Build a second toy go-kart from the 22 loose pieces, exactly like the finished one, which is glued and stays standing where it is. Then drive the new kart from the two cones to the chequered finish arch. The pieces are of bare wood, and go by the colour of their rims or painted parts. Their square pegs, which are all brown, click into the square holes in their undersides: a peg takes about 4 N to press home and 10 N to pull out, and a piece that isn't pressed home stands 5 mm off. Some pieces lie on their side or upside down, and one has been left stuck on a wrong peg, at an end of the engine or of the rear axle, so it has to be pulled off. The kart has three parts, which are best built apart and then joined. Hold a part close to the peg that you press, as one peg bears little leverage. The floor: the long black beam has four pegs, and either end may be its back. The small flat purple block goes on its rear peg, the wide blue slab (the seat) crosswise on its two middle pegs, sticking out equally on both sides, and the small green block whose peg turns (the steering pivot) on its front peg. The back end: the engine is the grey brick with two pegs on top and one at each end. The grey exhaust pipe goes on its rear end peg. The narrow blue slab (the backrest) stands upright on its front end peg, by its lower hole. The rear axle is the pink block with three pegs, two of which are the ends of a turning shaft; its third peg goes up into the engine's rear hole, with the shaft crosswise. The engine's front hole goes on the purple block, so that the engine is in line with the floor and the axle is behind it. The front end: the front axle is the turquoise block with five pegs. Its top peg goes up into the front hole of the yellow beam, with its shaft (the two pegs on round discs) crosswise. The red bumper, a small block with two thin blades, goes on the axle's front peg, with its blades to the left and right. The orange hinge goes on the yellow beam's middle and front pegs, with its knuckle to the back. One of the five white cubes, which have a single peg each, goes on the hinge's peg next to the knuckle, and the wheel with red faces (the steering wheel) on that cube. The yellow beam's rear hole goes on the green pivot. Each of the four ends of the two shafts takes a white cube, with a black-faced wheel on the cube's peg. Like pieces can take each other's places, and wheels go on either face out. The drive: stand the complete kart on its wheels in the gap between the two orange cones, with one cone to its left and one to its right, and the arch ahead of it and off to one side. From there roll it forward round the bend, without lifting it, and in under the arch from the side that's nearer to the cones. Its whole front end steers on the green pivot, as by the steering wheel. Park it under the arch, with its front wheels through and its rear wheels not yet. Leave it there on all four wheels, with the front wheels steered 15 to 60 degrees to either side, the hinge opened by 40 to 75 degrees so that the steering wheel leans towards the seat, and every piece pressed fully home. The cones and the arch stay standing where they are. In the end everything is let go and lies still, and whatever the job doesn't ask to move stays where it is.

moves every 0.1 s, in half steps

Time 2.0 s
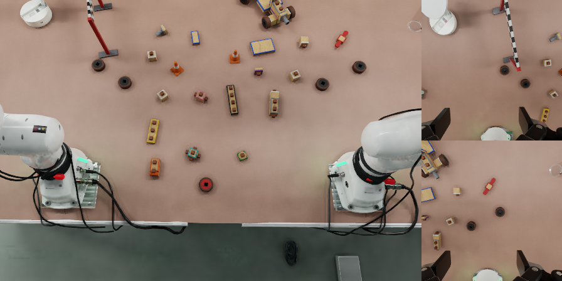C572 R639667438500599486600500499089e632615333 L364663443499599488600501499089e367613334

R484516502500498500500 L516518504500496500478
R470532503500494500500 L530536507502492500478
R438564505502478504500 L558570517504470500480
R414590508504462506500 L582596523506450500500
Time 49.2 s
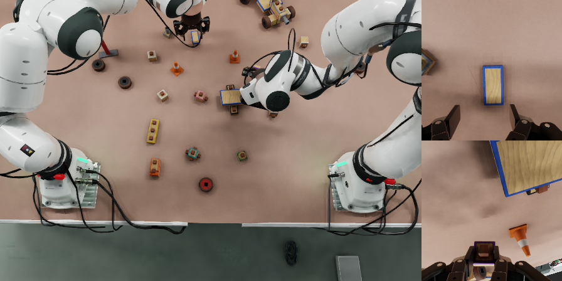C572 R541767409494571570405474518031e603623341 L479775451499600498599501514068e410651373

R497466436495562562490 L520554526
R497468440495562562490 L518542526
R495468444495564562490 L518532526
R495466444497564562490 L518524526
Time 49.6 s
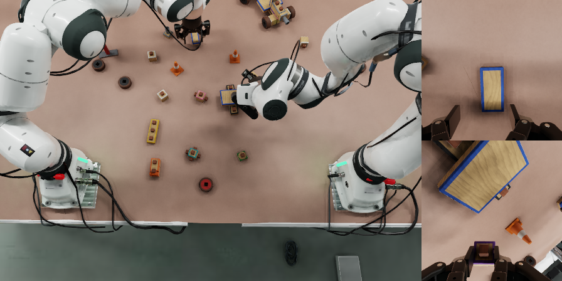C572 R538766400493572569430447548031e603622338 L479779451499600498599501514068e411654374

R493464446497564562490 L516522526
R493462444497564562490 L516522526
R495462444497564562490 L516522526
R495462446497564562490 L516524526
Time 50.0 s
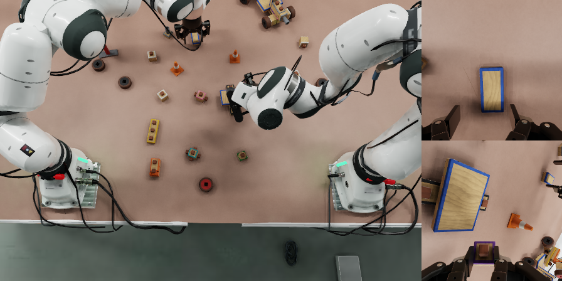C572 R534764392493572569471432567031e603621334 L479779451500600498599501514068e411654374

R495462446497564564490 L516524526
R495464448497564564490 L516524526
R495464448497564564490 L516522526
R495464448497564562490 L516522526
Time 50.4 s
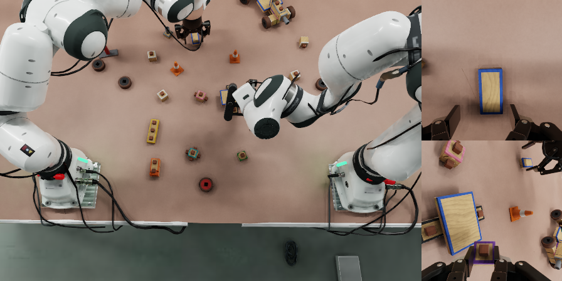C572 R530762384493572569519433571031e603620331 L480780452500600498599500514068e411655375

R493464448497562562490 L514518522
R493464448497562562490 L510512518
R493464450495564564490 L506506512502498502460
R493464450495564564490 L502498506502498502460
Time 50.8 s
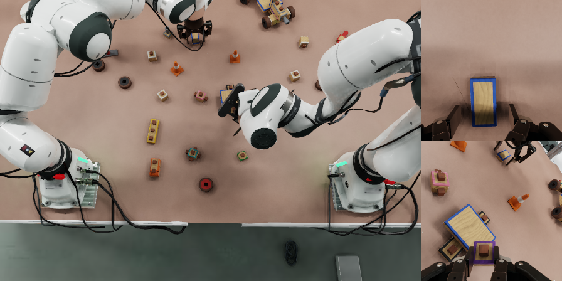C572 R526760375493572569561449560031e603619328 L482783454501600499599499515058e412658376

R493464452495564564490 L498496500502498502460
R491464452497564562490 L496498496500498502460
R491466454497560560490 L496498494500498502466
R489466454497556556490 L496498494500498502469
